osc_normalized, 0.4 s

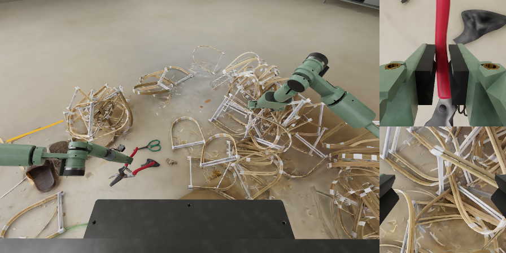R 725 -337 318, 56 -8 -82, -14 -99 0, 75. L 572 304 116, 39 -17 -91, -38 -93 1, 11. Base. Camera 106 -1 899, 66 0 -75, 0 -100 0

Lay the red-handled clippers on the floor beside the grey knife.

[0.000, 0.000, 0.000, 0.000, 0.000, 0.000, -1.00, -0.216, 0.543, 0.016, 0.003, -0.002, 0.211, 1.00, 0.000, 0.000, 0.000]
